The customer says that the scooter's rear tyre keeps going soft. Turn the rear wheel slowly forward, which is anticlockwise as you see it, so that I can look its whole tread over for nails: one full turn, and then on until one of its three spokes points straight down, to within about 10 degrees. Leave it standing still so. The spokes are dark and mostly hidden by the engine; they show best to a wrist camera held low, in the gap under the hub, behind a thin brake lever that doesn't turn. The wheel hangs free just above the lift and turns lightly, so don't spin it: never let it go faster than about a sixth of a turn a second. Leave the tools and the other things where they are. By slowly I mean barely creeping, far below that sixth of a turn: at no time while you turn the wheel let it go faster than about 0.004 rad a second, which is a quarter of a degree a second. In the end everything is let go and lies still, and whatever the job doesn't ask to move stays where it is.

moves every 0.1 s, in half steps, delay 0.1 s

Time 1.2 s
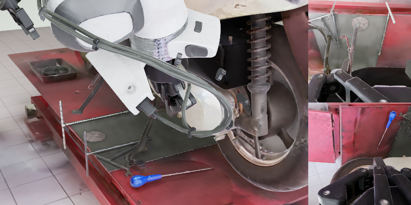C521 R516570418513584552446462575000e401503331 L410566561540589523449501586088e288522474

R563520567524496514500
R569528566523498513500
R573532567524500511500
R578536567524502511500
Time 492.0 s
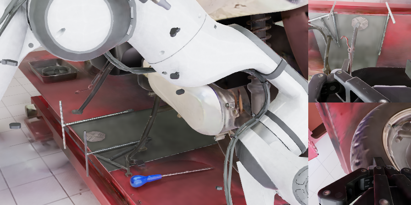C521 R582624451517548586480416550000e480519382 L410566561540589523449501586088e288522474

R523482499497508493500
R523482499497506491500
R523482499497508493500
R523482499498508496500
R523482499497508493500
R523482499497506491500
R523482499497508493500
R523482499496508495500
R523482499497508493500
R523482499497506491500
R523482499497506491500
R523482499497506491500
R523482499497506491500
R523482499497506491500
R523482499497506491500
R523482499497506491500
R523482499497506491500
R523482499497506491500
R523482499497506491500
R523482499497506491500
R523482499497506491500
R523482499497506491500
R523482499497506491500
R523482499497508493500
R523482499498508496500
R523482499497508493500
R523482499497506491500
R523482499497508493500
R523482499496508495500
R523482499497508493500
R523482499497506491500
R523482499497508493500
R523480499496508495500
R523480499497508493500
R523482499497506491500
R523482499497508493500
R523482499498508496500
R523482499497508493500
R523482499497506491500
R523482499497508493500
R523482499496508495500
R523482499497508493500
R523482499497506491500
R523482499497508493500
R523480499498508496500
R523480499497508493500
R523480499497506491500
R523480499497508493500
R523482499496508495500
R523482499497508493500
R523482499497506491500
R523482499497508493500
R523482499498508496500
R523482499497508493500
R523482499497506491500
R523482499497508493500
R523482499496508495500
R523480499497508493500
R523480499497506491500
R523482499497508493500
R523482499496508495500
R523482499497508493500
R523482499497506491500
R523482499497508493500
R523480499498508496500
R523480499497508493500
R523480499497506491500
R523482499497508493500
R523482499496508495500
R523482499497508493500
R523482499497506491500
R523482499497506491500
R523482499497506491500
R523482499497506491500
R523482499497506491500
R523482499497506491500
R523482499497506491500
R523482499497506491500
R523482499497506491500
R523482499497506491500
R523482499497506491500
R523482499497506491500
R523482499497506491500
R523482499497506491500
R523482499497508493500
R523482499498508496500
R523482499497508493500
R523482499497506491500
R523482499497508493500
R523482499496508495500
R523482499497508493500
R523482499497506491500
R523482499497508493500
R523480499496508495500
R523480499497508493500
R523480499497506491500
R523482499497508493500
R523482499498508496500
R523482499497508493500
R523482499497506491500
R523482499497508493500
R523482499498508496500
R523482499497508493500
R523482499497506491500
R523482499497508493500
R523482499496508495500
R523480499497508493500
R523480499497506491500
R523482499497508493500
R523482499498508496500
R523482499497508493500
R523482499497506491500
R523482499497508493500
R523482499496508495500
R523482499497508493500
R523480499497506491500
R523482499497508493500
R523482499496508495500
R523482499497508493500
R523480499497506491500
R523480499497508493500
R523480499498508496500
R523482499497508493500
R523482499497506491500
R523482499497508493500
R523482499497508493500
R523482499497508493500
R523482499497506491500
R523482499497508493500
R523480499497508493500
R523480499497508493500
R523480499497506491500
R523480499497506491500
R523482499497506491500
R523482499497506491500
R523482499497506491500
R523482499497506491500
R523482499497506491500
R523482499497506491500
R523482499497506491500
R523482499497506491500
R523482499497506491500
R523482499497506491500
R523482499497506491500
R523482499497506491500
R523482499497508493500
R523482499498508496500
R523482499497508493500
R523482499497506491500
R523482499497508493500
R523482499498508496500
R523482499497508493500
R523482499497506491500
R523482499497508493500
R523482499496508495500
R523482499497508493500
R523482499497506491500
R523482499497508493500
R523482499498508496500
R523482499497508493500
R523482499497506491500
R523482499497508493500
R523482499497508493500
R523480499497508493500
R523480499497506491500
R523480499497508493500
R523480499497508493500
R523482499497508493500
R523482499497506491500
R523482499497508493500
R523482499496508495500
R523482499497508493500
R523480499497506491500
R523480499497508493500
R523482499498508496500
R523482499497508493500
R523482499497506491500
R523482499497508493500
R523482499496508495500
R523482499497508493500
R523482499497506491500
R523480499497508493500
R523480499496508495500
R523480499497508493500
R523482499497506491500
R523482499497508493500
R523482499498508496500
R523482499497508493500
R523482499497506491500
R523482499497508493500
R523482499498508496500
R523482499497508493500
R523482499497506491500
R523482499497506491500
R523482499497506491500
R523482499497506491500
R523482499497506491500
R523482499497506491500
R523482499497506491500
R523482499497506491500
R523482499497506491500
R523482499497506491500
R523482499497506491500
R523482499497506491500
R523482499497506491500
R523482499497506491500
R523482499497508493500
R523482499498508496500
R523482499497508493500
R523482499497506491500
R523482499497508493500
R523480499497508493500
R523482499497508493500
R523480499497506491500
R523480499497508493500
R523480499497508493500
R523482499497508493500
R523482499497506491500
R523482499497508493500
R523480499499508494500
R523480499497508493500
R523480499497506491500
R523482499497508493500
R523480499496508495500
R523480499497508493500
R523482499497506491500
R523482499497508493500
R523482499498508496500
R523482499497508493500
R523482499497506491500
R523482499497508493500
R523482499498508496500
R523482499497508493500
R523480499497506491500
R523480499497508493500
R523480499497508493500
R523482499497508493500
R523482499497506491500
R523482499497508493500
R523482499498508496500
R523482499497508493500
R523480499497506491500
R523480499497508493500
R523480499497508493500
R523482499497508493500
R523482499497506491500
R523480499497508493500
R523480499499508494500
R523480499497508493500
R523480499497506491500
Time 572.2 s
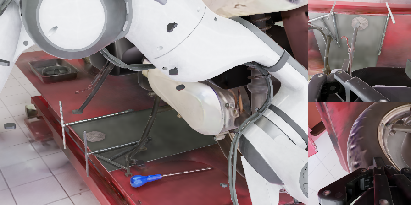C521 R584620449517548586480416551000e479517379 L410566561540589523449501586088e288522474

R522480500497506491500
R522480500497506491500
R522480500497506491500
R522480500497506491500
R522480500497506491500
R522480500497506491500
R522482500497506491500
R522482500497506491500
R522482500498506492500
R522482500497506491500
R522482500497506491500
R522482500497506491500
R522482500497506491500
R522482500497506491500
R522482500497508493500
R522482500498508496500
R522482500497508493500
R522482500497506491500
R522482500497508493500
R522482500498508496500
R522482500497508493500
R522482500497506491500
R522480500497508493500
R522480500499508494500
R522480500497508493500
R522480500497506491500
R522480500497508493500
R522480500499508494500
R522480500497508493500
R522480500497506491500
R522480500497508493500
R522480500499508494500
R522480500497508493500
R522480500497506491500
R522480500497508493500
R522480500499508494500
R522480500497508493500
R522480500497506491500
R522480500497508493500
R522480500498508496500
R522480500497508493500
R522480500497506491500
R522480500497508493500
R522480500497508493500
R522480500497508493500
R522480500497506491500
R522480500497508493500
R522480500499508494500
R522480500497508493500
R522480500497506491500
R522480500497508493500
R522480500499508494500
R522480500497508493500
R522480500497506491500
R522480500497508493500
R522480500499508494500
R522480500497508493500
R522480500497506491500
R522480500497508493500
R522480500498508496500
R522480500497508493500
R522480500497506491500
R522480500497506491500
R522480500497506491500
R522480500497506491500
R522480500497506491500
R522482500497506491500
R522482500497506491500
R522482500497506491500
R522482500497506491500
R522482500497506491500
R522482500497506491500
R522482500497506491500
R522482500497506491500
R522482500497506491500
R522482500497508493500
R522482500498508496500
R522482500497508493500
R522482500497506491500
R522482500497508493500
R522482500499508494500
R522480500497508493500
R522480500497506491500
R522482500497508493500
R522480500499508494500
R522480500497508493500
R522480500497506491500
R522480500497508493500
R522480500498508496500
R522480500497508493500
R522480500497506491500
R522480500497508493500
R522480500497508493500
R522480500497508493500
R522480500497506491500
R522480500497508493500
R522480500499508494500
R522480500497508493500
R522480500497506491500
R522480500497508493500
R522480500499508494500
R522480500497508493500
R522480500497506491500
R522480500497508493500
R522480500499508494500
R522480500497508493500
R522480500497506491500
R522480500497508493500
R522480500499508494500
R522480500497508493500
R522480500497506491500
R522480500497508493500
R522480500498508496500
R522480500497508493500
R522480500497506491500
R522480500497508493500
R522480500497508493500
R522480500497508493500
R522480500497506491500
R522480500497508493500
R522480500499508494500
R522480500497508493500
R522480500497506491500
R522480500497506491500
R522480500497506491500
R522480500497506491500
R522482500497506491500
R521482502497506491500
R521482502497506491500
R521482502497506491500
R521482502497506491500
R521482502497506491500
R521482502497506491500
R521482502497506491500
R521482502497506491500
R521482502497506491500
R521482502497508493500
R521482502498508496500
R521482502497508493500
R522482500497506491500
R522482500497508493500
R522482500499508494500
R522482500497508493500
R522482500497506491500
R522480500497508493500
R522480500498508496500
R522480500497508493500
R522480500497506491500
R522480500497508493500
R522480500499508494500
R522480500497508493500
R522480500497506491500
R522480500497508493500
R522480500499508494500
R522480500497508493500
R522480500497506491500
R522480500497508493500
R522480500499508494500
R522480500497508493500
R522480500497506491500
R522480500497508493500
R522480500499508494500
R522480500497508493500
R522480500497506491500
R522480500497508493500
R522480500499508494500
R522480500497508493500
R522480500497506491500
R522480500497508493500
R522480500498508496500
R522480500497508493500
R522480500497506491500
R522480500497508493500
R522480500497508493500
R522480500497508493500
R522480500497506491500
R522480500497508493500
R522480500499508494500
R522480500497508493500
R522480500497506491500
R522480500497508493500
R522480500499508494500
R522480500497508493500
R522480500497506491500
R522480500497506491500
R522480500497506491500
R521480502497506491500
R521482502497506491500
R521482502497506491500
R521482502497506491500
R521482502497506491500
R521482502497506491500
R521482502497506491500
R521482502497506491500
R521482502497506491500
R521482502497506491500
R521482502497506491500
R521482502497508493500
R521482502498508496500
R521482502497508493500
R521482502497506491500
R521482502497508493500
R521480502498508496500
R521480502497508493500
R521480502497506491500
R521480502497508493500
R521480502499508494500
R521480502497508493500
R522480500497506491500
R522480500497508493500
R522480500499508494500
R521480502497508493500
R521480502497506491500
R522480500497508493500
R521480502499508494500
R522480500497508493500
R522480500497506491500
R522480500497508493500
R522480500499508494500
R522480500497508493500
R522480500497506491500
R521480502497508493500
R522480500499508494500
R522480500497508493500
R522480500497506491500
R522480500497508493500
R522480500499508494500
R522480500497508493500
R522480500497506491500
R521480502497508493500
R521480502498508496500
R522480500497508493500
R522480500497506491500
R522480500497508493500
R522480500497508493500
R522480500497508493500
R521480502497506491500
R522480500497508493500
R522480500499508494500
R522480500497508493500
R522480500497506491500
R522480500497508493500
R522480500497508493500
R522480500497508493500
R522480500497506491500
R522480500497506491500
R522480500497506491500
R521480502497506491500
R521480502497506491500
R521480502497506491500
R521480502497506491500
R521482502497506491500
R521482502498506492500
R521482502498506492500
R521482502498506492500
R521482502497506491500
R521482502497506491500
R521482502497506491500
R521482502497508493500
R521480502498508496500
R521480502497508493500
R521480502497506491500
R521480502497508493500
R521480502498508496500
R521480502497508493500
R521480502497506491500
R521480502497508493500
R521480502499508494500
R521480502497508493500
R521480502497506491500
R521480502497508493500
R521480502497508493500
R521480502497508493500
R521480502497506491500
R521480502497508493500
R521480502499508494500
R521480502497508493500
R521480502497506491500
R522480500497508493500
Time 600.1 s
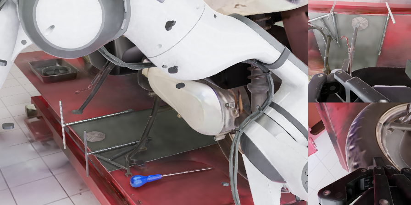C521 R584618448517548586480416551000e479516378 L410566561540589523449501586088e288522474

R522480500497508493500
R522480500497508493500
R522480500497506491500
R522480500497508493500
R522480500497508493500
R521480502497508493500
R521480502497506491500
R522480500497508493500
R522480500499508494500
R522480500497508493500
R522480500497506491500
R522480500497508493500
R522480500499508494500
R521480502497508493500
R521480502497506491500
R522480500497508493500
R522480500499508494500
R522480500497508493500
R522480500497506491500
R522480500497508493500
R522480500499508494500
R522480500497508493500
R522480500497506491500
R522480500497508493500
R522480500498508496500
R522480500497508493500
R522480500497506491500
R522480500497506491500
R522480500497506491500
R521480502497506491500
R521480502497506491500
R521480502497506491500
R521480502497506491500
R521480502497506491500
R521480502497506491500
R521480502497506491500
R521480502497506491500
R521480502497506491500
R521482502497506491500
R521482502498506492500
R521482502497508493500
R521480502498508496500
R521480502497508493500
R521480502497506491500
R521480502497508493500
R521480502499508494500
R521480502497508493500
R521480502497506491500
R521480502497508493500
R521480502499508494500
R521480502497508493500
R521480502497506491500
R521480502497508493500
R521480502499508494500
R521480502497508493500
R521480502497506491500
R521480502497508493500
R521480502499508494500
R521480502497508493500
R521480502497506491500
R521480502497508493500
R521480502499508494500
R521480502497508493500
R521480502497506491500
R521480502497508493500
R521480502499508494500
R521480502497508493500
R522480500497506491500
R522480500497508493500
R522480500498508496500
R521480502497508493500
R521480502497506491500
R522480500497508493500
R522480500497508493500
R522480500497508493500
R522480500497506491500
R522480500497508493500
R522480500499508494500
R521480502497508493500
R521480502497506491500
R522480500497508493500
R522480500499508494500
R522480500497508493500
R522480500497506491500
R522480500497508493500
R522480500499508494500
R521480502497508493500
R521480502497506491500
R522480500497506491500
R522480500497506491500
R521480502497506491500
R521480502497506491500
R521480502497506491500
R521480502497506491500
R521480502497506491500
R521480502497506491500
R521480502497506491500
R521480502498506492500
R521480502498506492500
R521480502498506492500
R521480502498506492500
R521480502497508493500
R521480502498508496500
R521480502497508493500
R521480502497506491500
R521480502497508493500
R521480502498508496500
R521480502497508493500
R521480502497506491500
R521480502497508493500
R521480502499508494500
R521480502497508493500
R521480502497506491500
R521480502497508493500
R521480502499508494500
R521480502497508493500
R521480502497506491500
R521480502497508493500
R521480502499508494500
R521480502497508493500
R521480502497506491500
R521480502497508493500
R521480502499508494500
R521480502497508493500
R521480502497506491500
R521480502497508493500
R521480502499508494500
R521480502497508493500
R522480500497506491500
R522480500497508493500
R522480500497508493500
R521480502497508493500
R521480502497506491500
R521480502497508493500
R521480502499508494500
R522480500497508493500
R522480500497506491500
R522480500497508493500
R522480500499508494500
R521480502497508493500
R521480502497506491500
R521480502497508493500
R521480502499508494500
R522478500497508493500
R522478500497506491500
R522478500497508493500
R521480502498508496500
R521480502497508493500
R521480502497506491500
R521480502497506491500
R521480502497506491500
R521480502497506491500
R521480502497506491500
R521480502497506491500
R521480502498506492500
R521480502498506492500
R521480502498506492500
R521480502498506492500
R521480502498506492500
R521480502498506492500
R521480502498506492500
R521480502498506492500
R521480502497508493500
R521480502498508496500
R521480502497508493500
R521480502497506491500
R521480502497508493500
R521480502499508494500
R521480502497508493500
R521480502497506491500
R521480502497508493500
R521480502499508494500
R521480502497508493500
R521480502497506491500
R521480502497508493500
R521480502499508494500
R521480502497508493500
R521480502497506491500
R521480502497508493500
R521480502499508494500
R521480502497508493500
R521480502497506491500
R521480502497508493500
R521480502499508494500
R521480502497508493500
R521480502497506491500
R521480502497508493500
R521480502499508494500
R521480502497508493500
R521480502497506491500
R521480502497508493500
R521480502499508494500
R521480502497508493500
R521480502497506491500
R521480502497508493500
R521480502499508494500
R521480502497508493500
R521478502497506491500
R522480500497508493500
R521480502498508496500
R521480502497508493500
R521480502497506491500
R521480502497508493500
R521480502499508494500
R521480502497508493500
R521480502497506491500
R521480502497508493500
R522480500499508494500
R521480502497508493500
R521480502497506491500
R521480502497506491500
R521480502497506491500
R521480502497506491500
R521480502497506491500
R521480502497506491500
R521480502497506491500
R521480502497506491500
R521480502497506491500
R521480502497506491500
R521480502498506492500
R521480502498506492500
R521480502498506492500
R521480502498506492500
R521480502497508493500
R521480502498508496500
R521480502497508493500
R521480502497506491500
R521480502497508493500
R521480502499508494500
R521480502497508493500
R521480502497506491500
R521480502497508493500
R521480502499508494500
R521480502497508493500
R521480502497506491500
R521480502497508493500
R521480502499508494500
R521480502497508493500
R521480502497506491500
R521480502497508493500
R521480502499508494500
R521480502497508493500
R521480502497506491500
R521480502497508493500
R521480502499508494500
R521480502497508493500
R521480502497506491500
R521480502497508493500
R521480502498508496500
R521478502497508493500
R521480502497506491500
R521478502497506493500
R521480502499508494500
R521480502497508493500
R521480502497506491500
R521480502497508493500
R521480502499508494500
R521480502497508493500
R521480502497506491500
R521480502497508493500
R521480502499508494500
R521480502497508493500
R521480502497506491500
R521480502497508493500
R521480502498508496500
R521480502497508493500
R521480502497506491500
R521480502497506493500
R521478502499508494500
R521480502497508493500
R521480502497506491500
R521480502497506491500
R521480502497506491500
R521480502497506491500
R521480502497506491500
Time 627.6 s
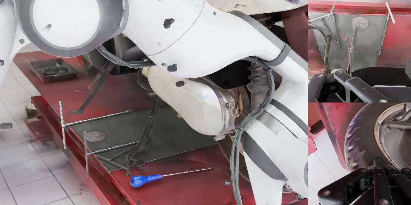C521 R584617448517548586480416551000e478516378 L410566561540589523449501586088e288522474

R521480502498506492500
R521480502498506492500
R521480502498506492500
R521480502498506492500
R521480502498506492500
R521480502498506492500
R521480502498506492500
R521480502498506492500
R521480502498506492500
R521480502497508493500
R521480502498508496500
R521480502497508493500
R521480502497506491500
R521480502497508493500
R521480502499508494500
R521480502497508493500
R521480502497506491500
R521480502497508493500
R521480502499508494500
R521480502497508493500
R521480502497506491500
R521480502497508493500
R521480502499508494500
R521480502497508493500
R521480502497506491500
R521480502497508493500
R521480502499508494500
R521480502497508493500
R521480502497506491500
R521480502497508493500
R521478502499508494500
R521478502497508493500
R521478502497506491500
R521478502497508493500
R521480502499508494500
R521480502497508493500
R521480502498506492500
R521480502497508493500
R521480502498508496500
R521480502497508493500
R521480502498506492500
R521480502497508493500
R521480502499508494500
R521480502497508493500
R521480502497506491500
R521480502497508493500
R521478502499508494500
R521478502497508493500
R521480502497506491500
R521478502497508493500
R521478502499508494500
R521480502497508493500
R521480502497506491500
R521480502497508493500
R521480502499508494500
R521478502497508493500
R521478502497506491500
R521478502497506491500
R521480502498506492500
R521480502498506492500
R521480502498506492500
R521480502498506492500
R521480502498506492500
R521480502498506492500
R521480502498506492500
R521480502498506492500
R521480502498506492500
R521480502498506492500
R521480502498506492500
R521480502498506492500
R521480502497508493500
R521480502498508496500
R521480502497508493500
R521480502498506492500
R521480502497508493500
R521480502499508494500
R521480502497508493500
R521480502498506492500
R521480502497508493500
R521480502499508494500
R521480502497508493500
R521480502498506492500
R521480502497508493500
R521480502498508496500
R521480502497508493500
R521480502498506492500
R521480502497508493500
R521480502499508494500
R521480502497508493500
R521480502497506491500
R521480502497508493500
R521478502499508494500
R521480502497508493500
R521478502497506491500
R521478502497508493500
R521478502499508494500
R521480502497508493500
R521480502498506492500
R521480502497508493500
R521480502499508494500
R521480502497508493500
R521480502498506492500
R521480502497508493500
R521480502499508494500
R521480502497508493500
R521478502498506492500
R521478502497508493500
R521480502499508494500
R521478502497508493500
R521478502498506492500
R521478502497508493500
R521478502498508496500
R521478502497508493500
R521480502498506492500
R521480502497508493500
R521480502499508494500
R521480502497508493500
R521480502498506492500
R521480502498506492500
R521480502498506492500
R521480502498506492500
R521480502498506492500
R521480502497506491500
R521480502497506491500
R521480502497506491500
R521480502498506492500
R521480502498506492500
R521480502498506492500
R521480502498506492500
R521480502498506492500
R521480502498506492500
R521480502497508493500
R521480502499508494500
R521480502497508493500
R521480502498506492500
R521480502497508493500
R521480502499508494500
R521480502497508493500
R521480502498506492500
R521480502497508493500
R521480502499508494500
R521480502497508493500
R521480502498506492500
R521480502497508493500
R521480502499508494500
R521480502497508493500
R521478502498506492500
R521478502497508493500
R521478502499508494500
R521478502497508493500
R521478502498506492500
R521478502497508493500
R521478502499508494500
R521478502497508493500
R521478502498506492500
R521478502497508493500
R521478502498508496500
R521478502497508493500
R521480502498506492500
R521480502497508493500
R521480502499508494500
R521480502497508493500
R521480502498506492500
R521480502497508493500
R521480502499508494500
R521480502497508493500
R521480502498506492500
R521480502497508493500
R521478502499508494500
R521478502497508493500
R521478502498506492500
R521478502497508493500
R521478502499508494500
R521480502497508493500
R521480502498506492500
R521478502497508493500
R521478502499508494500
R521478502497508493500
R521478502498506492500
R521478502498506492500
R521478502498506492500
R521478502498506492500
R521478502498506492500
R521480502498506492500
R521480502498506492500
R521480502498506492500
R521480502498506492500
R521480502498506492500
R521480502498506492500
R521480502498506492500
R521480502498506492500
R521480502498506492500
R521480502497508493500
R521478502499508494500
R521478502497508493500
R521478502498506492500
R521478502497508493500
R521478502498508496500
R521478502497508493500
R521480502498506492500
R521480502497506493500
R521480502499508494500
R521480502497508493500
R521480502498506492500
R521480502497508493500
R521480502499508494500
R521480502497508493500
R521480502498506492500
R521480502497508493500
R521480502499508494500
R521480502497508493500
R521478502498506492500
R521478502497508493500
R521478502499508494500
R521478502497508493500
R521478502498506492500
R521478502497508493500
R521478502499508494500
R521478502497508493500
R521478502498506492500
R521478502497508493500
R521478502499508494500
R521478502497508493500
R521478502498506492500
R521478502497508493500
R521478502499508494500
R521480502497508493500
R521480502498506492500
R521478502497508493500
R521478502498508496500
R521478502497508493500
R521480502498506492500
R521480502497508493500
R521480502499508494500
R521480502497508493500
R521480502498506492500
R521480502497508493500
R521480502499508494500
R521480502497508493500
R521480502498506492500
R521480502498506492500
R521480502498506492500
R521480502498506492500
R521480502498506492500
R521480502498506492500
R521480502498506492500
R521480502498506492500
R521480502498506492500
R521480502498506492500
R521480502498506492500
R521480502498506492500
R521480502498506492500
R521480502498506492500
R521480502497508493500
R521478502499508494500
R521478502497508493500
R521478502498506492500
R521478502497508493500
R521478502499508494500
R521480502497508493500
R521480502498506492500
R521478502497508493500
R521478502499508494500
R521478502497508493500
R521478502498506492500
R521478502497508493500
R521478502499508494500
R521478502497508493500
R521478502498506492500
R521478502497508493500
R521478502499508494500
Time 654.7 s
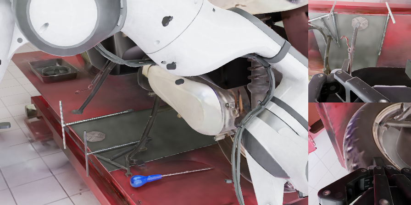C521 R585615447517548586480416551000e478515377 L410566561540589523449501586088e288522474

R521480502497508493500
R521478502498506492500
R521478502497508493500
R521478502498508496500
R521478502497508493500
R521480502498506492500
R521480502497508493500
R521480502499508494500
R521480502497508493500
R521480502498506492500
R521480502497508493500
R521480502499508494500
R521480502497508493500
R521480502498506492500
R521480502497508493500
R521480502499508494500
R521480502497508493500
R521478502498506492500
R521478502497508493500
R521478502499508494500
R521478502497508493500
R521478502498506492500
R521478502497508493500
R521478502499508494500
R521478502497508493500
R521480502498506492500
R521480502497508493500
R521478502499508494500
R521478502497508493500
R521478502498506492500
R521478502498506492500
R521478502498506492500
R521480502498506492500
R521480502498506492500
R521480502498506492500
R521480502498506492500
R521480502498506492500
R521480502498506492500
R521480502498506492500
R521480502498506492500
R521480502498506492500
R521480502498506492500
R521480502498506492500
R521478502497508493500
R521478502498508496500
R521478502497508493500
R521480502498506492500
R521480502497508493500
R521480502499508494500
R521480502497508493500
R521480502498506492500
R521480502497508493500
R521480502499508494500
R521480502497508493500
R521480502498506492500
R521480502497508493500
R521480502499508494500
R521478502497508493500
R521478502498506492500
R521478502497508493500
R521478502499508494500
R521480502497508493500
R521480502498506492500
R521478502497508493500
R521478502499508494500
R521478502497508493500
R521478502498506492500
R521478502497508493500
R521478502499508494500
R521478502497508493500
R521478502498506492500
R521478502497508493500
R521480502499508494500
R521480502497508493500
R521480502498506492500
R521478502497508493500
R521478502498508496500
R521478502497508493500
R521480502498506492500
R521480502497508493500
R521480502499508494500
R521480502497508493500
R521480502498506492500
R521480502497508493500
R521480502499508494500
R521480502497508493500
R521480502498506492500
R521480502497508493500
R521480502499508494500
R521480502497508493500
R521478502498506492500
R521480502498506492500
R521480502498506492500
R521480502498506492500
R521480502498506492500
R521480502498506492500
R521480502498506492500
R521480502498506492500
R521480502498506492500
R521480502498506492500
R521480502498506492500
R521480502498506492500
R521480502498506492500
R521480502498506492500
R521480502497508493500
R521478502499508494500
R521478502497508493500
R521478502498506492500
R521478502497508493500
R521478502499508494500
R521480502497508493500
R521480502498506492500
R521478502497508493500
R521478502499508494500
R521478502497508493500
R521478502498506492500
R521478502497508493500
R521478502499508494500
R521478502497508493500
R521478502498506492500
R521478502497508493500
R521478502498508496500
R521480502497508493500
R521480502498506492500
R521480502497508493500
R521480502499508494500
R521480502497508493500
R521480502498506492500
R521480502497508493500
R521480502499508494500
R521480502497508493500
R521478502498506492500
R521480502497508493500
R521480502499508494500
R521478502497508493500
R521478502498506492500
R521478502497508493500
R521478502499508494500
R521478502497508493500
R521480502498506492500
R521478502497508493500
R521478502499508494500
R521478502497508493500
R521478502498506492500
R521478502497508493500
R521478502499508494500
R521480502497508493500
R521480502498506492500
R521480502497508493500
R521480502499508494500
R521478502497508493500
R521478502498506492500
R521478502498506492500
R521480502498506492500
R521480502498506492500
R521480502498506492500
R521480502498506492500
R521480502498506492500
R521480502498506492500
R521480502498506492500
R521480502498506492500
R521480502498506492500
R521480502498506492500
R521480502498506492500
R521480502498506492500
R521480502497508493500
R521480502498508496500
R521480502497508493500
R521480502498506492500
R521478502497508493500
R521478502499508494500
R521478502497508493500
R521478502498506492500
R521478502497508493500
R521478502499508494500
R521478502497508493500
R521478502498506492500
R521480502497508493500
R521480502499508494500
R521480502497508493500
R521478502498506492500
R521478502497508493500
R521478502499508494500
R521478502497508493500
R521480502498506492500
R521478502497508493500
R521478502499508494500
R521478502497508493500
R521478502498506492500
R521478502497508493500
R521478502498508496500
R521480502499508494500
R521480502498506492500
R521480502497508493500
R521480502499508494500
R521480502497508493500
R521480502498506492500
R521480502497508493500
R521480502499508494500
R521480502497508493500
R521480502498506492500
R521478502497508493500
R521478502499508494500
R521478502497508493500
R521478502498506492500
R521478502497508493500
R521478502499508494500
R521478502497508493500
R521478502498506492500
R521480502497508493500
R521480502499508494500
R521480502497508493500
R521480502498506492500
R521480502498506492500
R521480502498506492500
R521480502498506492500
R521480502498506492500
R521480502498506492500
R521480502498506492500
R521480502498506492500
R521480502498506492500
R521480502498506492500
R521480502498506492500
R521480502498506492500
R521480502498506492500
R521480502498506492500
R521478502497508493500
R521478502499508494500
R521478502497508493500
R521478502498506492500
R521478502497508493500
R521478502499508494500
R521480502497508493500
R521480502498506492500
R521480502497508493500
R521478502499508494500
R521478502497508493500
R521478502498506492500
R521478502497508493500
R521480502498508496500
R521480502499508494500
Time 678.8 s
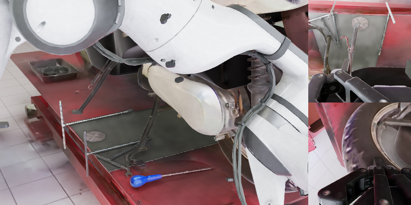C521 R585614447518548586480416551000e477515376 L410566561540589523449501586088e288522474

R521480502498506492500
R521480502497508493500
R521478502499508494500
R521480502497508493500
R521478502498506492500
R521478502497508493500
R521478502499508494500
R521478502497508493500
R521478502498506492500
R521478502497508493500
R521478502499508494500
R521480502497508493500
R519480504498506492500
R521480502499508494500
R521480502499508494500
R521478502499508494500
R521478502498506492500
R521478502497508493500
R521478502499508494500
R521478502497508493500
R521478502498506492500
R521478502499508494500
R521478502499508494500
R519478504499508494500
R519478504498506492500
R521478502499508494500
R521478502498508496500
R521478502499508494500
R521478502498506492500
R521478502497506493500
R521478502499508494500
R519480504497506493500
R519480504498506492500
R519480504498506492500
R519480504498506492500
R519480504498506492500
R519480504498506492500
R519480504498506492500
R519480504498506492500
R519480504498506492500
R519480504498506492500
R519480504498506492500
R519480504498506492500
R519480504498506492500
R519480504498506492500
R519480504498506492500
R519480504499508494500
R519480504499508494500
R519480504499508494500
R519480504498506492500
R519480504499508494500
R519480504499508494500
R519480504499508494500
R521478502498506492500
R519478504499508494500
R521478502499508494500
R521478502499508494500
R519478504498506492500
R519478504499508494500
R519478504499508494500
R521478502499508494500
R519478504498506492500
R519478504499508494500
R521478502499508494500
R521478502499508494500
R521478502498506492500
R521478502497508493500
R521478502499508494500
R521478502499508494500
R521478502498506492500
R521478502499508494500
R521478502499508494500
R521478502499508494500
R519478504498506492500
R521478502499508494500
R521478502499508494500
R521478502499508494500
R521478502498506492500
R521478502499508494500
R521478502499508494500
R521478502499508494500
R521478502498506492500
R521478502499508494500
R521478502499508494500
R521478502499508494500
R521478502498506492500
R521478502499508494500
R521478502499508494500
R521478502499508494500
R521478502498506492500
R521478502499508494500
R521478502499508494500
R521478502499508494500
R521476502498506492500
R521476502498506492500
R521478502498506492500
R521478502498506492500
R519478504498506492500
R519478504498506492500
R519478504498506492500
R519478504498506492500
R519478504498506492500
R519478504498506492500
R519478504498506492500
R519478504498506492500
R519478504498506492500
R519478504498506492500
R519478504499508494500
R519478504498508496500
R519478504499508494500
R519478504498506492500
R519478504499508494500
R519478504499508494500
R521478502499508494500
R521478502498506492500
R521478502499508494500
R521478502499508494500
R521478502499508494500
R521478502498506492500
R521478502497508493500
R521478502499508494500
R521478502499508494500
R519478504498506492500
R519478504499508494500
R519478504499508494500
R521478502499508494500
R521478502498506492500
R521478502499508494500
R521478502499508494500
R521478502499508494500
R521478502498506492500
R521478502499508494500
R521478502499508494500
R521478502499508494500
R521478502498506492500
R521478502499508494500
R521478502499508494500
R521478502499508494500
R521476502498506492500
R521476502499508494500
R521476502499508494500
R521478502499508494500
R521478502498506492500
R521478502499508494500
R521478502499508494500
R521478502499508494500
R521478502498506492500
R521476502499508494500
R521476502499508494500
R521478502499508494500
R521478502498506492500
R521478502499508494500
R521478502499508494500
R521476502499508494500
R521476502498506492500
R521476502498506492500
R521478502498506492500
R519478504498506492500
R519478504498506492500
R519478504498506492500
R519478504498506492500
R519478504498506492500
R519478504498506492500
R519478504498506492500
R519478504498506492500
R519478504498506492500
R519478504498506492500
R519478504498506492500
R519478504499508494500
R519478504498508496500
R519478504499508494500
R519478504498506492500
R519478504499508494500
R519478504499508494500
R519478504499508494500
R519478504498506492500
R519478504499508494500
R519478504499508494500
R519478504499508494500
R519478504498506492500
R519478504499508494500
R519478504499508494500
R519478504499508494500
R519478504498506492500
R519478504499508494500
R521478502499508494500
R521478502499508494500
R519478504498506492500
R519478504499508494500
R521478502499508494500
R521478502499508494500
R519476504498506492500
R519478504499508494500
R521478502499508494500
R519478504499508494500
R519478504498506492500
R521478502499508494500
R521478502499508494500
R521476502499508494500
R521476502498506492500
R521476502499508494500
R521476502499508494500
R519478504499508494500
R519478504498506492500
R519478504499508494500
R519478504499508494500
R519478504499508494500
R519478504498506492500
R519478504499508494500
R521478502499508494500
R521478502499508494500
R519476504498506492500
R519478504499508494500
R519478504499508494500
R519478504499508494500
R519476504498506492500
R519478504498506492500
R519478504498506492500
R519478504498506492500
R519478504498506492500
R519478504498506492500
R519478504498506492500
R519478504498506492500
R519478504498506492500
R519478504498506492500
R519478504498506492500
R519478504498506492500
R519478504498506492500
R519478504498506492500
R519478504499508494500
R519478504498508496500
R519478504499508494500
R519478504498506492500
R519478504499508494500
R519478504499508494500
R519478504499508494500
R519478504498506492500
R519478504499508494500
R519478504499508494500
R519476504499508494500
R519476504498506492500
R519476504499508494500
R519476504499508494500
R519478504499508494500
R519478504498506492500
R519478504499508494500
R519476504499508494500
R519476504499508494500
R519476504498506492500
R519476504499508494500
R519476504499508494500
R519478504499508494500
R519478504498506492500
R519478504499508494500
R519478504499508494500
R519476504499508494500
R519476504498506492500
R519476504499508494500
R519478504499508494500
R519478504499508494500
R519478504498506492500
R519478504499508494500
R519478504499508494500
R519478504499508494500
R519478504498506492500
R519476504499508494500
R519476504499508494500
R519476504499508494500
R519476504498506492500
R519476504499508494500
R519476504499508494500
R519478504499508494500
R519478504498506492500
R519476504499508494500
R519478504498508496500
R519476504499508494500
R519476504498506492500
R519478504498506492500
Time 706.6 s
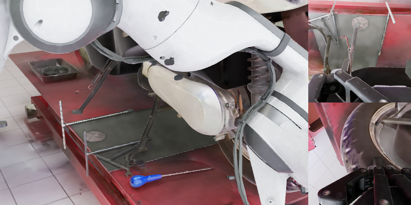C521 R585612446518548586480416551000e477514376 L410566561540589523449501586088e288522474

R519478504498506492500
R519478504498506492500
R519478504498506492500
R519478504498506492500
R519478504498506492500
R519478504498506492500
R519478504498506492500
R519478504498506492500
R519478504498506492500
R519478504498506492500
R519478504498506492500
R519478504498506492500
R519478504499508494500
R519478504499508494500
R519478504499508494500
R519478504498506492500
R519478504499508494500
R519478504499508494500
R519478504499508494500
R519478504498506492500
R519478504499508494500
R519478504499508494500
R519478504499508494500
R519478504498506492500
R519478504499508494500
R519478504499508494500
R519476504499508494500
R519476504498506492500
R519476504499508494500
R519476504499508494500
R519478504499508494500
R519478504498506492500
R519478504499508494500
R519478504499508494500
R519476504499508494500
R519476504498506492500
R519476504499508494500
R519478504499508494500
R519478504499508494500
R519478504498506492500
R519478504499508494500
R519478504501508496500
R519478504499508494500
R519478504498506492500
R519478504499508494500
R519476504499508494500
R519476504499508494500
R519478504498506492500
R519476504499508494500
R519476504499508494500
R519476504499508494500
R519476504498506492500
R519476504499508494500
R519476504499508494500
R519476504499508494500
R519476504498506492500
R519476504499508494500
R519476504499508497500
R519478504499508494500
R519478504498506492500
R519478504498506492500
R519478504498506492500
R519478504498506492500
R519478504498506492500
R519478504498506492500
R519478504498506492500
R519478504498506492500
R519478504498506492500
R519478504498506492500
R519478504498506492500
R519478504498506492500
R519478504498506492500
R519478504498506492500
R519478504499506494500
R519478504499508494500
R519478504499506494500
R519478504498506492500
R519478504499506494500
R519478504499508494500
R519478504499506494500
R519476504498506492500
R519476504499506494500
R519478504499508494500
R519478504499506494500
R519478504498506492500
R519478504499506494500
R519478504499508494500
R519478504499506494500
R519478504498506492500
R519478504499506494500
R519478504499508494500
R519478504499508494500
R519478504498506492500
R519478504499508494500
R519478504499508494500
R519478504499508494500
R519478504498506492500
R519478504499508494500
R519478504499508494500
R519478504499508494500
R519476504498506492500
R519476504499506494500
R519476504499508494500
R519478504499508494500
R519478504498506492500
R519478504499508494500
R519478504499508494500
R519478504499508494500
R519478504498506492500
R519478504499508494500
R519478504499508494500
R519478504499508494500
R519478504498506492500
R519478504499508494500
R519478504499508494500
R519478504499508494500
R519478504498506492500
R519476504499508494500
R519476504499508494500
R519476504499508494500
R519476504498506492500
R519476504498506492500
R519478504498506492500
R519478504498506492500
R519478504498506492500
R519478504498506492500
R519478504498506492500
R519478504498506492500
R519478504498506492500
R519478504498506492500
R519478504498506492500
R519478504498506492500
R519478504498506492500
R519478504498506492500
R519478504499508494500
R519478504501508496500
R519478504499508494500
R519478504498506492500
R519478504499508494500
R519478504501508496500
R519478504499508494500
R519478504498506492500
R519478504499508494500
R519478504501508496500
R519478504499508494500
R519478504498506492500
R519478504499508494500
R519478504499508494500
R519478504499508494500
R519478504498506492500
R519478504499508494500
R519478504499508494500
R519478504499508494500
R519478504498506492500
R519478504499508494500
R519476504499508494500
R519476504499508494500
R519476504498506492500
R519476504499508494500
R519476504501508496500
R519478504499508494500
R519478504498506492500
R519478504499508494500
R519476504499508494500
R519476504499508494500
R519476504498506492500
R519476504499508494500
R519476504501508496500
R519478504499508494500
R519478504498506492500
R519478504499508494500
R519478504499508494500
R519476504499508494500
R519476504498506492500
R519476504499508494500
R519478504501508496500
R519478504499508494500
R519478504498506492500
R519478504499508494500
R519478504501508496500
R519478504499508494500
R519478504498506492500
R519478504498506492500
R519478504498506492500
R519478504498506492500
R519478504498506492500
R519478504498506492500
R519478504498506492500
R519478504498506492500
R519478504498506492500
R519478504498506492500
R519478504498506492500
R519478504498506492500
R519478504498506492500
R519478504498506492500
R519476504499508494500
R519476504499508494500
R519476504499508494500
R519476504498506492500
R519476504499508494500
R519476504501508496500
R519478504499508494500
R519478504498506492500
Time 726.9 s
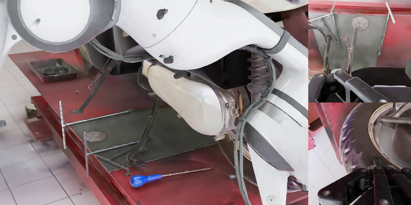C521 R585611446518548586480417551000e476514376 L410566561540589523449501586088e288522474

R519478504499508494500
R519478504499508494500
R519476504499508494500
R519476504498506492500
R519476504499508494500
R519476504501508496500
R519478504499508494500
R519478504498506492500
R519478504499508494500
R519476504499508494500
R519476504499508494500
R519476504498506492500
R519476504499508494500
R519476504501508496500
R519478504499508494500
R519478504498506492500
R519478504499508494500
R519478504499508494500
R519478504499508494500
R519476504498506492500
R519476504499508494500
R519478504501508496500
R519478504499508494500
R519478504498506492500
R519476504499508494500
R519476504501508496500
R519476504499508494500
R519476504498506492500
R519476504499508494500
R519476504499508494500
R519478504499508494500
R519478504498506492500
R519478504499508494500
R519478504501508496500
R519478504499508494500
R519476504498506492500
R519476504499508494500
R519478504501508496500
R519478504499508494500
R519478504498506492500
R519478504498506492500
R519478504498506492500
R519478504498506492500
R519478504498506492500
R519478504498506492500
R519478504498506492500
R519478504498506492500
R519478504498506492500
R519478504498506492500
R519478504498506492500
R519478504498506492500
R519478504498506492500
R519478504498506492500
R519478504499508494500
R519476504501508496500
R519476504499508494500
R519476504498506492500
R519476504499506494500
R519476504499508494500
R519478504499508494500
R519478504498506492500
R519478504499508494500
R519478504501508496500
R519478504499508494500
R519478504498506492500
R519478504499508494500
R519478504501508496500
R519478504499508494500
R519478504498506492500
R519478504499508494500
R519478504501508496500
R519478504499508494500
R519478504498506492500
R519478504499508494500
R519478504501508496500
R519476504499508494500
R519476504498506492500
R519476504499508494500
R519476504501508496500
R519478504499508494500
R519478504498506492500
R519478504499506494500
R519478504501508496500
R519478504499506494500
R519476504498506492500
R519476504499506494500
R519478504501508496500
R519478504499508494500
R519478504498506492500
R519478504499508494500
R519478504501508496500
R519478504499508494500
R519478504498506492500
R519478504499506494500
R519478504501508496500
R519478504499506494500
R519478504498506492500
R519478504499506494500
R519478504501508496500
R519478504499506494500
R519478504498506492500
R519478504498506492500
R519478504498506492500
R519478504498506492500
R519478504498506492500
R519478504498506492500
R519478504498506492500
R519478504498506492500
R519478504498506492500
R519478504498506492500
R519478504498506492500
R519478504498506492500
R519478504498506492500
R519478504498506492500
R519478504499506494500
R519478504501508496500
R519476504499506494500
R519476504498506492500
R519476504499506494500
R519478504501508496500
R519478504499508494500
R519478504498506492500
R519478504499508494500
R519478504501508496500
R519478504499508494500
R519478504498506492500
R519478504499506494500
R519478504501508496500
R519478504499508494500
R519478504498506492500
R519478504499506494500
R519478504501508496500
R519478504499506494500
R519478504498506492500
R519478504499506494500
R519478504501508496500
R519478504499506494500
R519478504498506492500
R519478504499506494500
R519478504501508496500
R519478504499506494500
R519478504498506492500
R519478504499506494500
R519478504499508494500
R519476504499506494500
R519476504498506492500
R519476504499506494500
R519478504501508496500
R519478504499508494500
R519478504498506492500
R519478504499508494500
R519478504501508496500
R519478504499508494500
R519478504498506492500
R519478504499506494500
R519478504501508496500
R519478504499506494500
R519478504498506492500
R519478504499506494500
R519478504501508496500
R519478504499506494500
R519478504498506492500
R519478504498506492500
R519478504498506492500
R519478504498506492500
R519478504498506492500
R519478504498506492500
R519478504498506492500
R519478504498506492500
R519478504498506492500
R519478504498506492500
R519478504498506492500
R519478504498506492500
R519478504498506492500
R519478504498506492500
R519478504499506494500
R519478504501508496500
R519478504499506494500
R519478504498506492500
R519478504499506494500
R519478504501508496500
R519478504499506494500
R519478504498506492500
R519478504499506494500
R519478504501508496500
R519478504499506494500
R519478504498506492500
R519478504499506494500
R519478504501508496500
R519478504499506494500
R519476504498506492500
R519476504499506494500
R519476504501508496500
R519478504499506494500
R519478504498506492500
R519478504499506494500
R519478504501508496500
R519478504499506494500
R519478504498506492500
R519478504499506494500
R519478504501508496500
R519478504499506494500
R519478504498506492500
R519478504499506494500
R519478504501508496500
R519478504499506494500
R519478504498506492500
R519478504499506494500
R519478504501508496500
R519478504499506494500
R519478504498506492500
R519478504499506494500
R519478504499508494500
R519476504499506494500
R519476504498506492500
R519476504499506494500
R519478504501508496500
R518478505499506494500
R518478505498506492500
R518478505499506494500
R519478504501508496500
R519478504499506494500
R519478504498506492500
R519478504498506492500
R519478504498506492500
R519478504498506492500
R519478504498506492500
R518478505498506492500
R519478504498506492500
R518478505498506492500
R519478504498506492500
R519478504498506492500
R519478504498506492500
R518478505498506492500
R518478505498506492500
R519478504498506492500
R519478504499506494500
R519478504501508496500
R518478505499506494500
R518478505498506492500
R518478505499506494500
R519478504501508496500
R518478505499506494500
R519478504498506492500
R519478504499506494500
R519478504501508496500
R519478504499506494500
R519478504498506492500
R519478504499506494500
R519478504501508496500
R519478504499506494500
R519478504498506492500
R519478504499506494500
R519478504501508496500
R519478504499506494500
R519478504498506492500
R519478504499506494500
R519478504501508496500
R519478504499506494500
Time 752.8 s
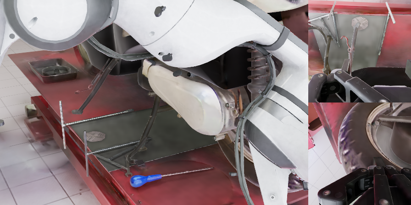C521 R586609445518548586480417551000e476513375 L410566561540589523449501586088e288522474

R519478504498506492500
R519478504499506494500
R519478504499508494500
R519478504499506494500
R519476504498506492500
R519476504499506494500
R519476504501508496500
R519478504499506494500
R518478505498506492500
R518478505499506494500
R518478505501508496500
R518478505499506494500
R518478505498506492500
R518478505499506494500
R518478505501508496500
R518478505499506494500
R518478505498506492500
R519478504499506494500
R518478505501508496500
R518478505499506494500
R518478505498506492500
R519478504499506494500
R519478504499508494500
R519478504499506494500
R519478504498506492500
R519478504498506492500
R519478504498506492500
R519478504498506492500
R519478504498506492500
R519478504498506492500
R519478504498506492500
R519478504498506492500
R519478504498506492500
R519478504498506492500
R519478504498506492500
R519478504498506492500
R519478504498506492500
R518478505498506492500
R519478504499506494500
R519478504501508496500
R519478504499506494500
R518478505498506492500
R518478505499506494500
R519478504501508496500
R518478505499506494500
R519476504498506492500
R518476505499506494500
R518478505501508496500
R518478505499506494500
R518478505498506492500
R518478505499506494500
R518478505501508496500
R518478505499506494500
R518478505498506492500
R518478505499506494500
R518478505501508496500
R518478505499506494500
R518478505498506492500
R519478504499506494500
R519478504501508496500
R518478505499506494500
R518476505498506492500
R518476505499506494500
R518478505499508494500
R518478505499506494500
R518478505498506492500
R518478505499506494500
R518478505501508496500
R518478505499506494500
R518478505498506492500
R518478505499506494500
R518478505501508496500
R518478505499506494500
R518478505498506492500
R518478505499506494500
R518478505501508496500
R518476505499506494500
R519476504498506492500
R518476505499506494500
R518478505501508496500
R518478505499506494500
R518478505498506492500
R518478505499506494500
R518478505501508496500
R518478505499506494500
R518478505498506492500
R518478505498506492500
R518478505498506492500
R518478505498506492500
R518478505498506492500
R518478505498506492500
R518478505498506492500
R518478505498506492500
R518478505498506492500
R518478505498506492500
R518478505498506492500
R518478505498506492500
R518478505498506492500
R518478505498506492500
R518478505499506494500
R518478505501508496500
R518478505499506494500
R518478505498506492500
R518478505499506494500
R518478505501508496500
R518478505499506494500
R518478505498506492500
R518478505499506494500
R518478505501508496500
R518478505499506494500
R518478505498506492500
R518478505499506494500
R518478505501508496500
R518478505499506494500
R518476505498506492500
R518476505499506494500
R518476505501508496500
R518478505499506494500
R518478505498506492500
R518478505499506494500
R518478505501508496500
R518478505499506494500
R518478505498506492500
R518478505499506494500
R518478505501508496500
R518478505499506494500
R518478505498506492500
R518476505499506494500
R518476505499508494500
R518478505499506494500
R518478505498506492500
R518478505499506494500
R518478505501508496500
R518478505499506494500
R518478505498506492500
R518478505499506494500
R518478505501508496500
R518476505499506494500
R518476505498506492500
R518476505499506494500
R518478505501508496500
R518478505499506494500
R518478505498506492500
R518478505499506494500
R518478505501508496500
R518478505499506494500
R518478505498506492500
R518478505498506492500
R518478505498506492500
R518478505498506492500
R518478505498506492500
R518478505498506492500
R518478505498506492500
R518478505498506492500
R518478505498506492500
R518478505498506492500
R518478505498506492500
R518478505498506492500
R518478505498506492500
R518478505498506492500
R518478505499506494500
R518478505501508496500
R518478505499506494500
R518478505498506492500
R518478505499506494500
R518478505501508496500
R518478505499506494500
R518478505498506492500
R518478505499506494500
R518478505499508494500
R518478505499506494500
R518478505498506492500
R518478505499506494500
R518478505499508494500
R518476505499506494500
R518476505498506492500
R518476505499506494500
R518478505501508496500
R518478505499506494500
R518478505498506492500
R518478505499506494500
R518478505501508496500
R518478505499506494500
R518478505498506492500
R518478505499506494500
R518478505501508496500
R518478505499506494500
R518478505498506492500
R518478505499506494500
R518478505501508496500
R518478505499506494500
R518478505498506492500
R518478505499506494500
R518478505501508496500
R518476505499506494500
R518476505498506492500
R518476505499506494500
R518478505501508496500
R518478505499506494500
R518478505498506492500
R518478505499506494500
R518478505501508496500
R518478505499506494500
R518478505498506492500
R518478505499506494500
R518478505501508496500
R518478505499506494500
R518478505498506492500
R518478505498506492500
R518478505498506492500
R518478505498506492500
R518478505498506492500
R518478505498506492500
R518478505498506492500
R518478505498506492500
R518478505498506492500
R518478505498506492500
R518478505498506492500
R518478505498506492500
R518478505498506492500
R518478505498506492500
R518478505499506494500
R518478505501508496500
R518478505499506494500
R518478505498506492500
R518478505499506494500
R518478505499508494500
R518478505499506494500
R518478505498506492500
R518476505499506494500
R518478505499508494500
R518478505499506494500
R518478505498506492500
R518478505499506494500
R518478505501508496500
R518476505499506494500
R518478505498506492500
R518476505499506494500
R518478505501508496500
R518478505499506494500
R518478505498506492500
R518478505499506494500
R518478505501508496500
R518478505499506494500
R518478505498506492500
R518478505499506494500
R518478505501508496500
R518478505499506494500
R518476505498506492500
R518476505499506494500
